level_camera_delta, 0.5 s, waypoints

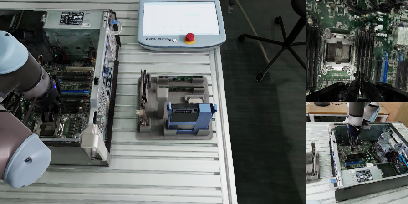R -261 655 322, 0 99 16, -5 -16 99, 4. Camera 734, -1 89 46, 100 1 0

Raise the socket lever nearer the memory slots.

R484479500499500500496
